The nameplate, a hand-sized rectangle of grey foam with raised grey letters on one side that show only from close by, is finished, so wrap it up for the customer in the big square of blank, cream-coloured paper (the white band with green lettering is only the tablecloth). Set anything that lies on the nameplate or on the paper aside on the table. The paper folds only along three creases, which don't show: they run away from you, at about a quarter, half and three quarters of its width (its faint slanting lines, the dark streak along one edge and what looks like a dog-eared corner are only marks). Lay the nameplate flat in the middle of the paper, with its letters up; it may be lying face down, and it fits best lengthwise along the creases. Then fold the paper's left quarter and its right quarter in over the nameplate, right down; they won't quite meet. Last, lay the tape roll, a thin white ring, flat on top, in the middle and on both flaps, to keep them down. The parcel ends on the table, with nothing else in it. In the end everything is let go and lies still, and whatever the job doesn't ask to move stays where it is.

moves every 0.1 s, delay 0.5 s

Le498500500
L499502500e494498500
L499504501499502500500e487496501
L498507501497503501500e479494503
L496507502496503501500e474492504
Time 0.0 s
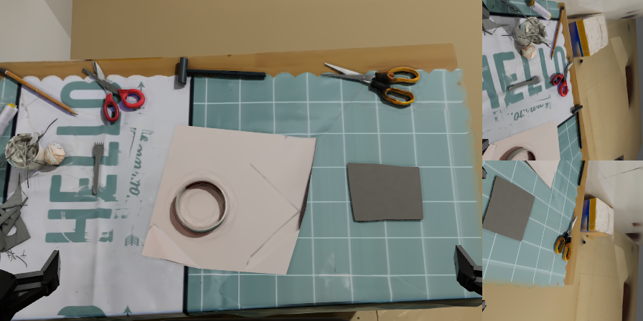C574 R582680275475558578596504528107e578648151 L422680272521558579597499475107e431650149

L496509502496503501500e470489505
L495510502496503502500e466485507
L495512503494504502500e461482510
L494512504494505502500e458481515
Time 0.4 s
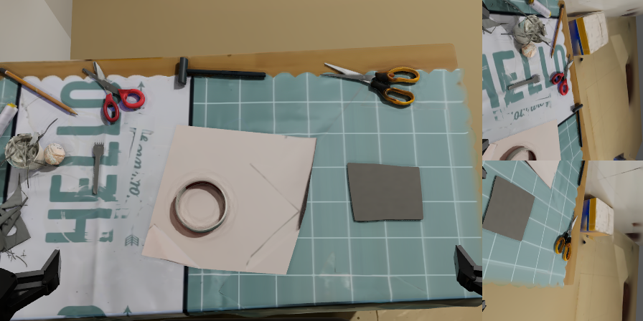C574 R582680275475558578596504528107e578648151 L422681273523558578596499473107e426648149

L493512505493504502500e457478519
L493512506492504502500e456475524
L494512508492504503500e456473530
L495512510492504504500e458472535
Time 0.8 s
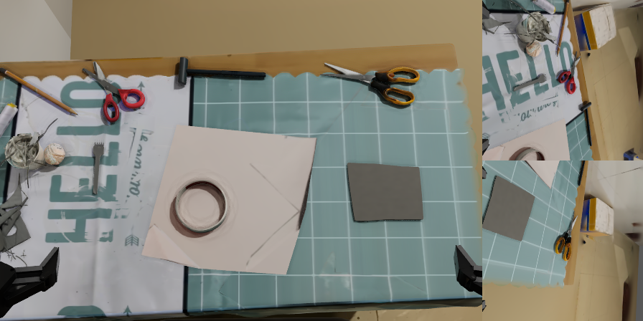C574 R582680275475558578596504528107e578648151 L421685274526563573595498468107e412643152

L497511512491504504500e460471541
L498510514491504504500e464470547
L500510515491504504500e469470552
L504510516490503505500e474471557
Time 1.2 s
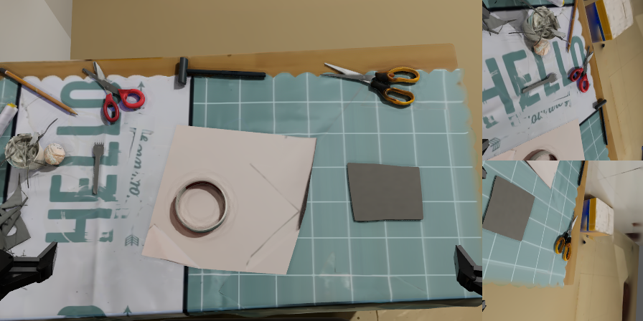C574 R582680275475558578596504528107e578648151 L418689277528571565593497463107e394633162

L508510517490503506500e481474561
L513510518491503506500e487476564
L517510518491503506500e494478566
L523510517490503506500e501481567
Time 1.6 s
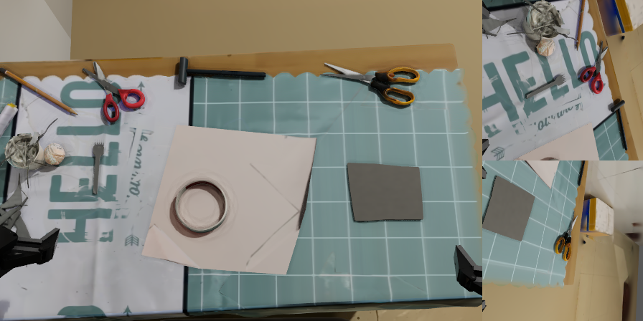C574 R582680275475558578596504528107e578648151 L418693282528579555591496460107e380623178

L527510516491503506500e508485567
L532511513491504506500e515489564
L534509510491503506500e521490562
L539509508492503506500e526494559
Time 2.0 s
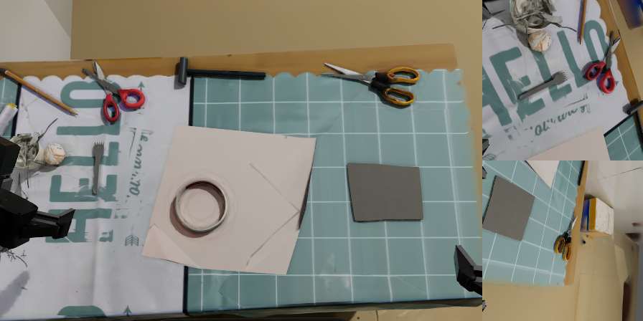C574 R582680275475558578596504528107e578648151 L423697290523589540590497457107e373612206

L541510504492504506500e530498555
L543509500492504505500e533500550
L543508497493504505500e535502545
L543507494493504505500e536504540
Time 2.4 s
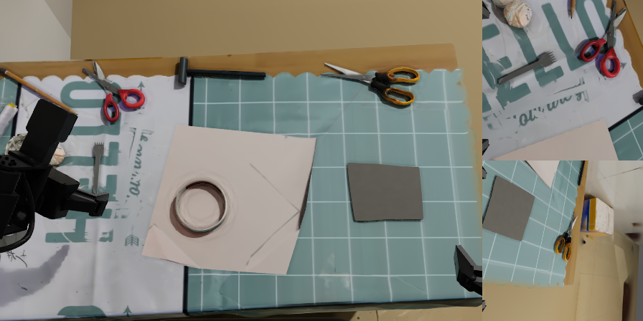C574 R582680275475558578596504528107e578648151 L434700295517594529589498454107e376607230

L542506491493504505500e537505535
L539505490494504505500e535506529
L535505488495503504500e532506523
L531504487495503503500e528505519
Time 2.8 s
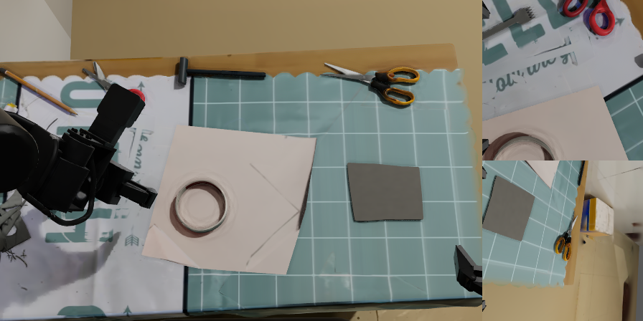C574 R582680275475558578596504528107e578648151 L451704297510598516587499450107e388605252

L526503489496503503500e525505515
L521501491497502502500e520504511
L516501492498501501500e514503507
L509501496e509502504
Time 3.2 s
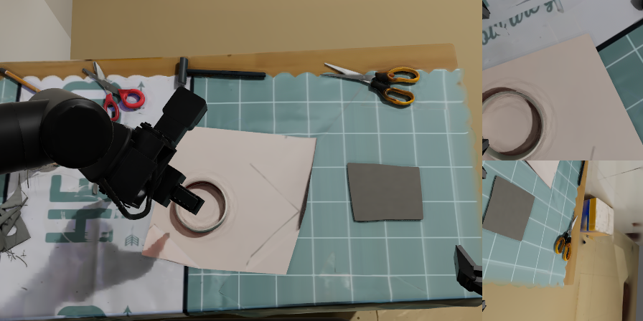C574 R582680275475558578596504528107e578648151 L470706293503600506584500446107e403607267

L504501498e504502502
hold
hold
hold
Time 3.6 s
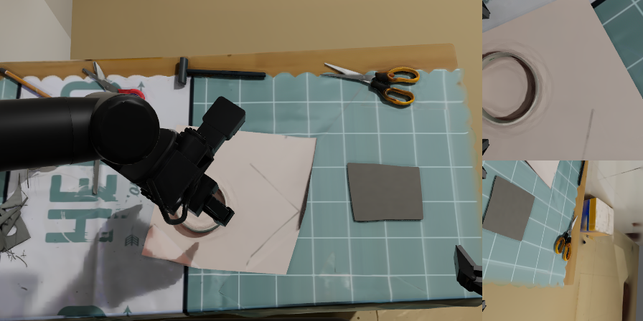C574 R582680275475558578596504528107e578648151 L478707289500600501582500443107e411609272

hold
L501507500
L502513501
L501515500
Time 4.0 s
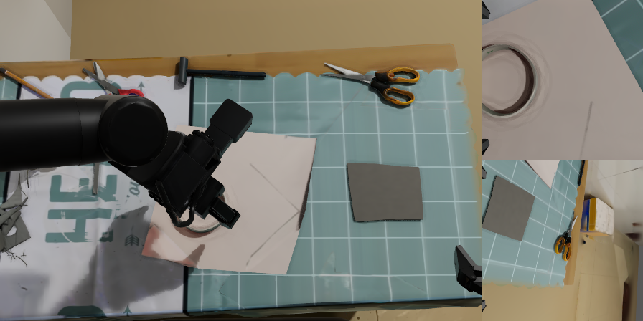C574 R582680275475558578596504528107e578648151 L480707288500600501582500443107e412609273

L500514499
L500511499
L500506499
L499505500
L499506500
L499507500
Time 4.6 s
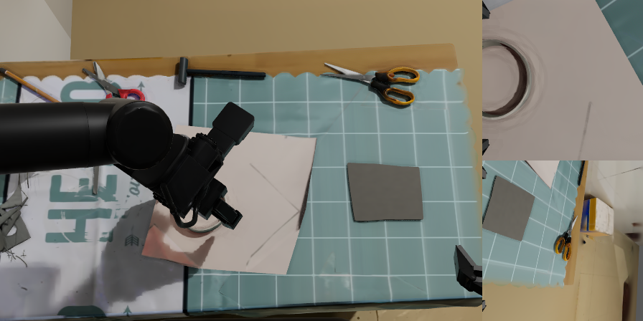C574 R582680275475558578596504528107e578648151 L480711289500600501582500443107e414611274

L500506500
L500506500
L499506500
L499504499
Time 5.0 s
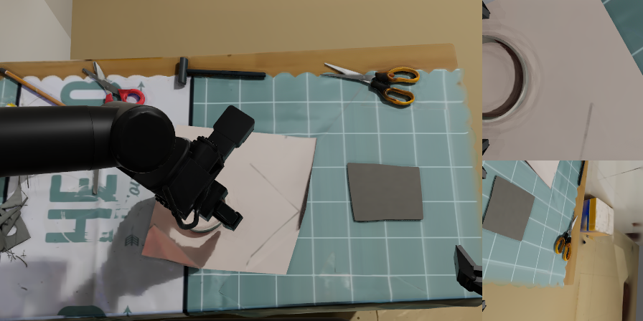C574 R582680275475558578596504528107e578648151 L480714289500600501583500443107e414613274

L499502499
hold
hold
hold
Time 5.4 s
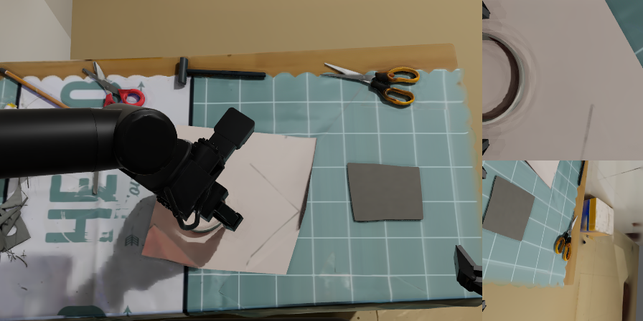C574 R582680275475558578596504528107e578648151 L480716289500600501582500443107e415614274

L500501500499501501464
L500500500499501500464
L500500500500500500472
L499500501500500500484
L500499500500500500483
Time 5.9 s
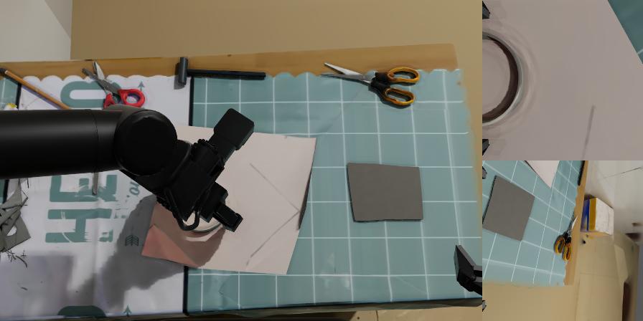C574 R582680275475558578596504528107e578648151 L480717289500600501583500444107e415615274

L499499500500500500483
L500500500
L500490500
L500480500
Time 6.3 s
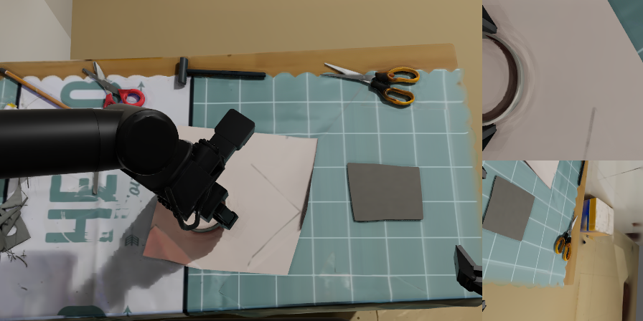C574 R582680275475558578596504528107e578648151 L480717289500600500582500443088e415615274

L501474502
L501474502
L501485502
L500495501
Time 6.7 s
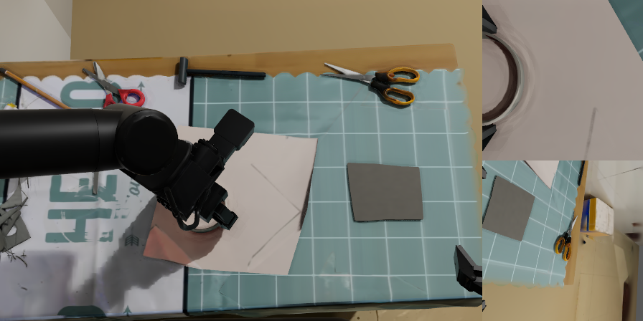C574 R582680275475558578596504528107e578648151 L480716288500600500582500443088e415613274

hold
hold
hold
L495500500e496500498
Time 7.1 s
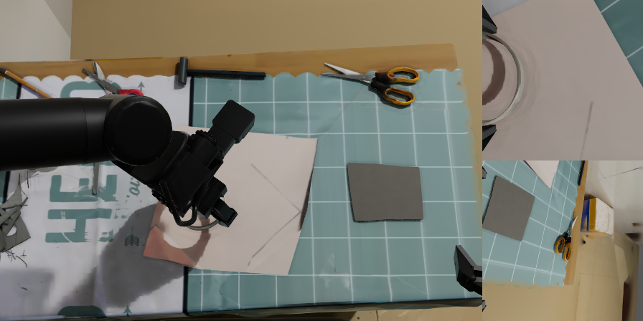C574 R582680275475558578596504528107e578648151 L480708289500600500582500443088e413610274

L481500500e484500492
L463501499500500499490e468501482
L448501495e456501472
L440502489500500499490e451501463
L437502483e452501457
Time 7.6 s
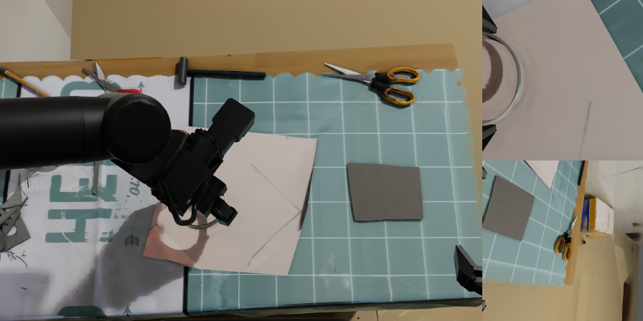C574 R582680275475558578596504528107e578648151 L479707288500600500582500443088e410609272

L439501479e456501454
L447501478500499501490e465501456
L459500482e475501464
L476500487e486500477
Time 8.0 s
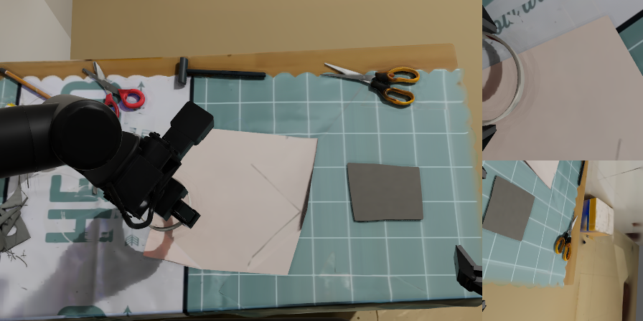C574 R582680275475558578596504528107e578648151 L463707287501600501582500442088e399609264

L491500495e495500491
hold
hold
hold
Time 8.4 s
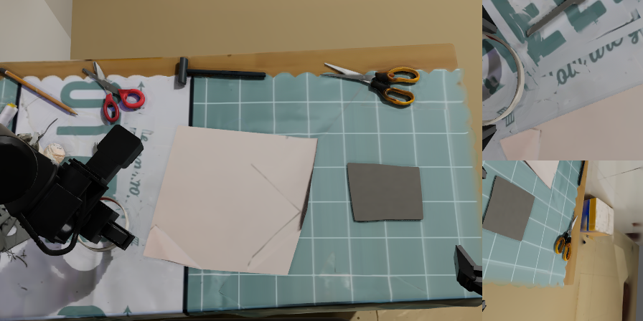C574 R582680275475558578596504528107e578648151 L439708279500600501582500442088e384609247

hold
L500506500
L500512501
L500509500
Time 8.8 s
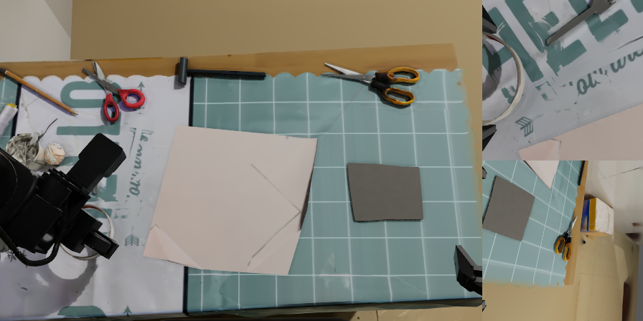C574 R582680275475558578596504528107e578648151 L435708276500600500582500443088e381610242

L500509499
L500510500
L500510498
L500506499
L500506499
L500506500
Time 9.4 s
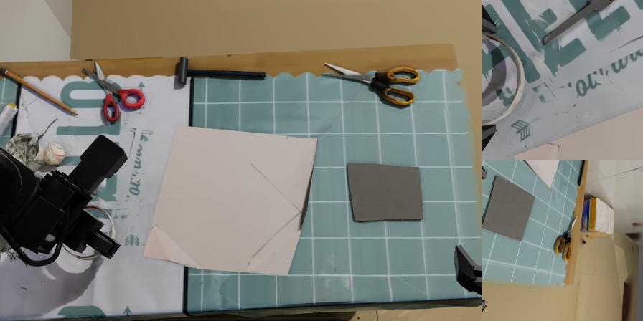C574 R582680275475558578596504528107e578648151 L435711277500600501582500443088e381610242

L500507499
L500506499
L500506499
L500506499
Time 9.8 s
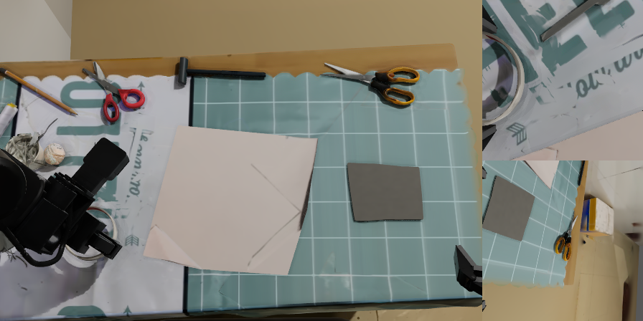C574 R582680275475558578596504528107e578648151 L435714277500600501582500443088e382612243

L500504499
L500502499
hold
hold
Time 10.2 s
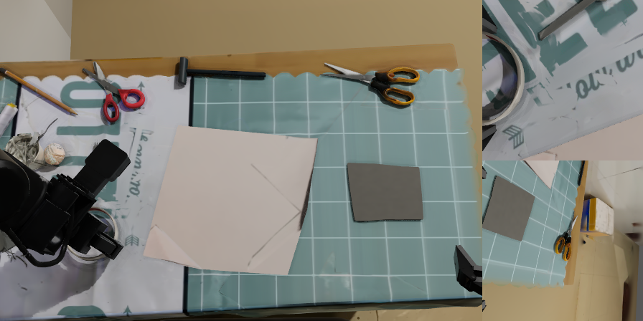C574 R582680275475558578596504528107e578648151 L435716277500600501582500443088e382612244

L500501500499499501520
L500500500499499500520
L500491500500500500516
L500483500500500500505
L502478502
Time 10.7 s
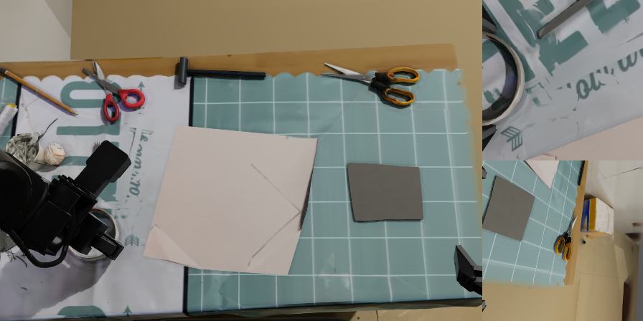C574 R582680275475558578596504528107e578648151 L435717277500600501582500443088e382613244

L500477502
L500486502
L501495502
hold
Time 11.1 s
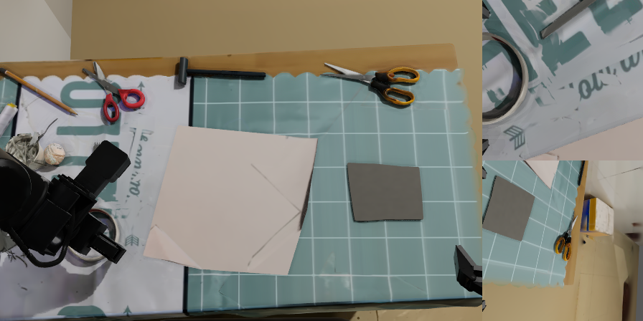C574 R582680275475558578596504528107e578648151 L435715276500600499582500443107e382612244

hold
hold
hold
hold
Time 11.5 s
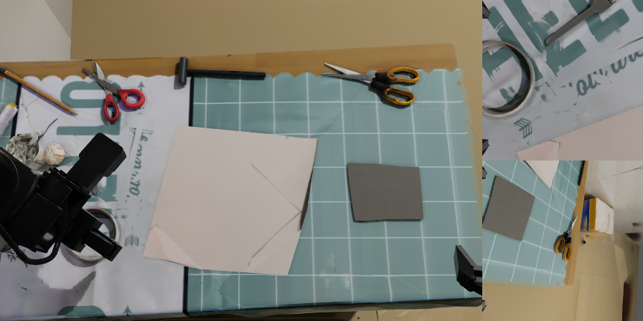C574 R582680275475558578596504528107e578648151 L435709276500600500582500443107e381610242

hold
hold
Re502500500
R499501501499498500500e506499501
R498503502499496499500e513497502
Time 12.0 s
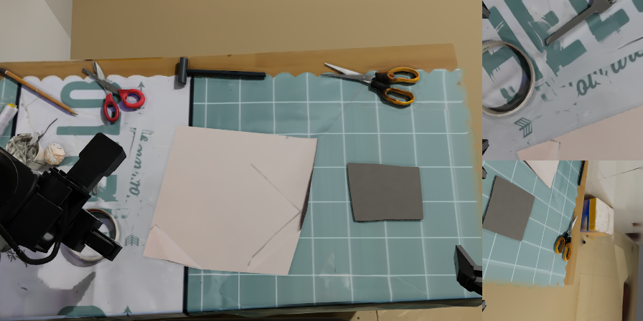C574 R582680275475558578596504528107e579648151 L435709276500600500582500443107e381610242

R498504503499495498500e519495503
R496506503498494498500e524494505
R495508503496492498500e530492508
R495508504496491497500e535490511
R495509504496490496500e538487514
R494511504495488496500e541484517
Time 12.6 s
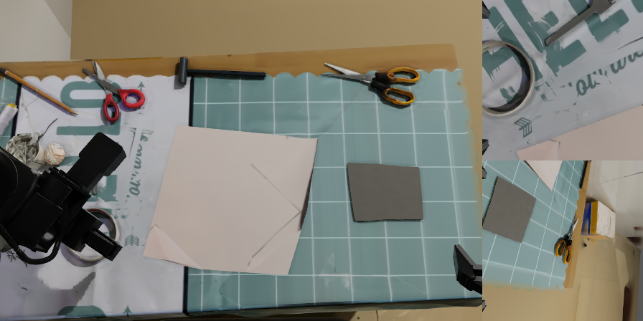C574 R582681276473559576595503532107e582647152 L435709276500600500582500443107e381610242

R494512504494487495500e543482522
R494513504494487495500e543480527
R494513504493487495500e543477531
R495514504492487494500e542474537
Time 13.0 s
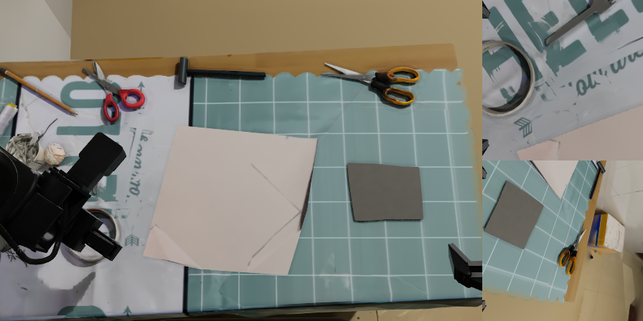C574 R579684277466564569590500544107e597643157 L435709276500600500582500443107e381610242

R495514504492486492500e539472542
R495515503492485492500e535471546
R495514504492486492500e531469550
R496514505492486491500e526468554
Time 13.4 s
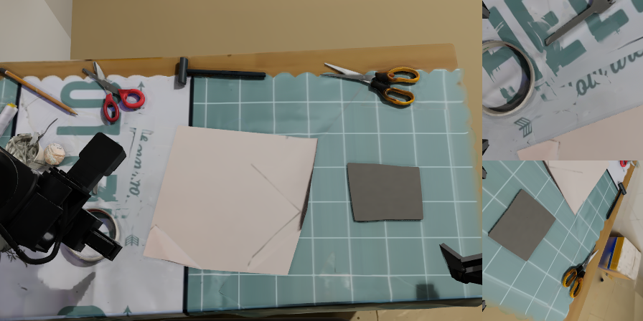C574 R577688279459571558581499558107e612636166 L435709276500600500582500443107e381610242

R496513506492486491500e520468557
R496513506493486491500e513468559
R495513507493486490500e507468560
R494512508493487489500e500470562
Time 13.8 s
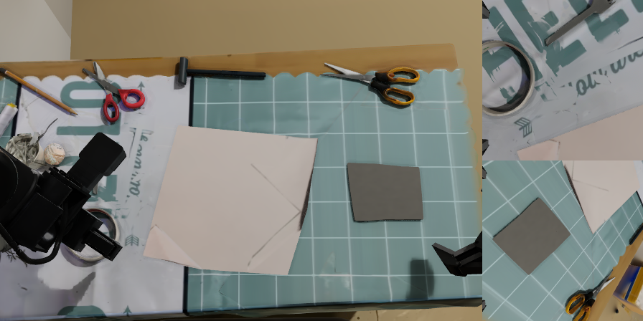C574 R575693281457580541568498574107e627625184 L435709276500600500582500443107e381610242

R494511509494487489500e494472560
R492511508495488490500e488474558
R494508509496489489500e483474555
R493507510496489490500e478477553
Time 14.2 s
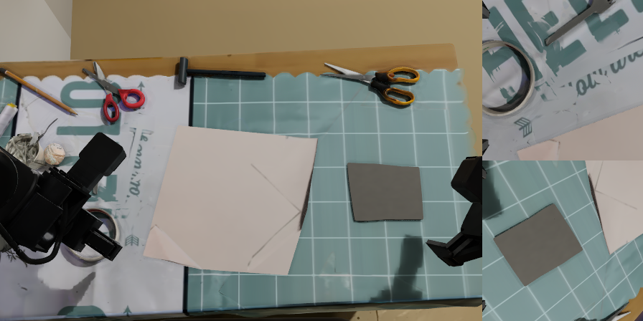C574 R572698283462589524551499586107e634611208 L435709276500600500582500443107e381610242

R491508510496489490500e474480550
R490508510497489490500e471483546
R489507508498490491500e470485541
R488506508499491492500e470487536
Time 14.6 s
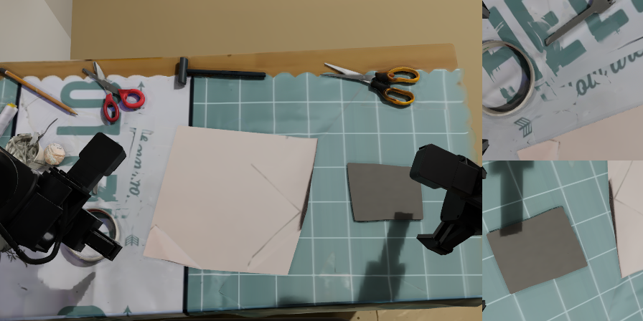C574 R569703287473596511535500594107e630600232 L435709276500600500582500443107e381610242

R489507506499492493500e470490531
R489506506499493494500e471492527
R491505505499494494500e474494522
R491505504499495495500e477496518
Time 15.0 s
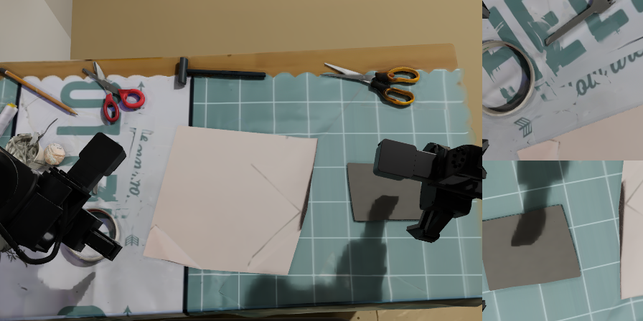C574 R565705291486599503520500598107e619592252 L435709276500600500582500443107e381610242

R493504503499496496500e482497513
R495502502500497498500e487498509
R497501501e493498505
Re497500502
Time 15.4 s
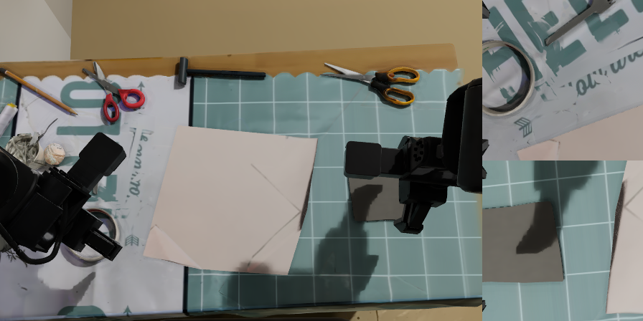C574 R560707293495600501509500600107e607587264 L435709276500600500582500443107e381610242

hold
hold
hold
hold
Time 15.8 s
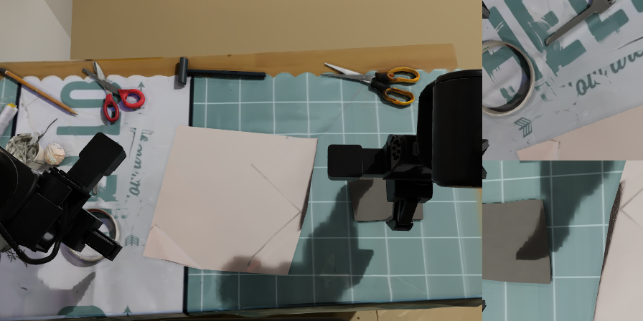C574 R557709294499600500504500600107e600586269 L435709276500600500582500443107e381610242

R500507502
R501513502500499499500
R500517499
R500517499
R500511498
R500509498
R500510499
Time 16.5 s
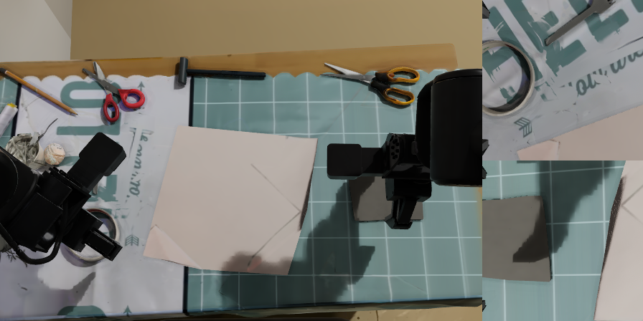C574 R558710295500600500504500600107e599587270 L435709276500600500582500443107e381610242

R500511499
R500507499
R500506498
R500506499
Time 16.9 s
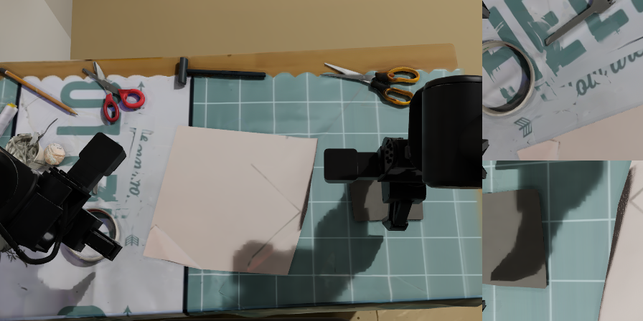C574 R558716295500600500503500600107e598591272 L435709276500600500582500443107e381610242

R500506499
R500506499
R499506498
R499506498
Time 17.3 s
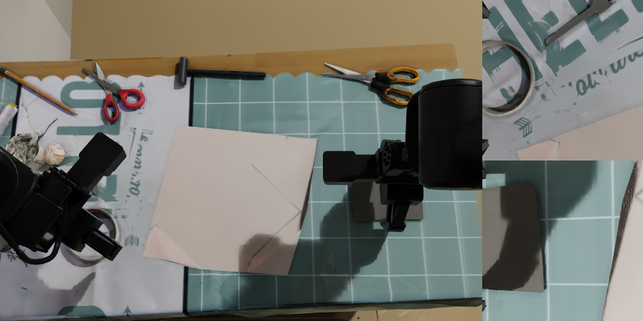C574 R558719295500600500503500600107e597593272 L435709276500600500582500443107e381610242

R499504499
R500502499
hold
hold
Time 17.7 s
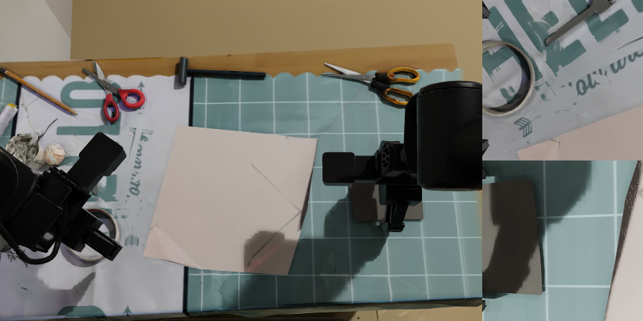C574 R558720295500600500503500600107e597594273 L435709276500600500582500443107e381610242

R499494499
R499488499
R500484500
R500483500
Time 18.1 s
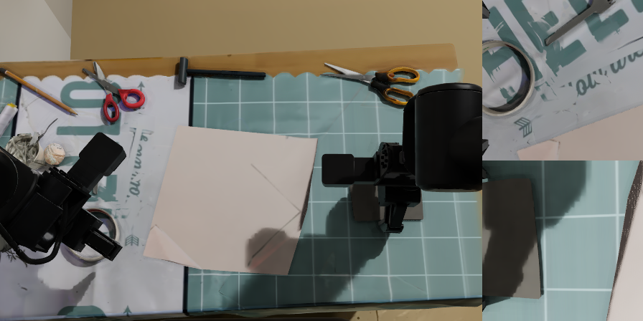C574 R558721295501600500503500600107e596594273 L435709276500600500582500443107e381610242

R500483500
R501484500
R501484500
R501484500
R500490500
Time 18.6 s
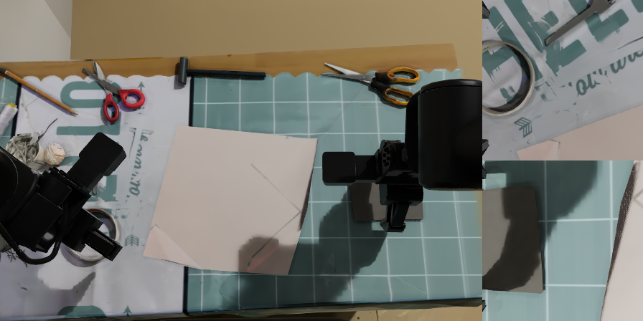C574 R557717295500600500503500600107e597592272 L435709276500600500582500443107e381610242

R500496500
hold
hold
R501506498
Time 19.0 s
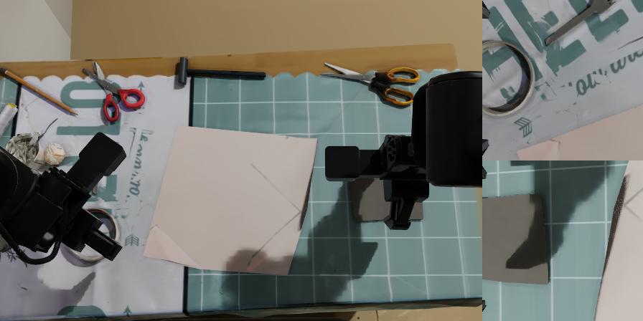C574 R557711295500600500503500600107e598587270 L435709276500600500582500443107e381610242

R501513498
R500517498
R500517498
R500511499
R500510499
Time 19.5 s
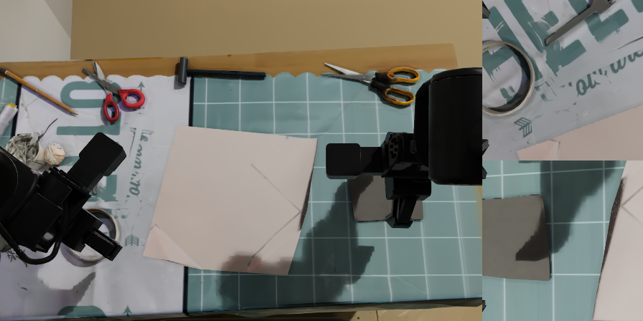C574 R558709295500600500503500600107e599587270 L435709276500600500582500443107e381610242

R500510500
R500511499
R500507500
R500505499
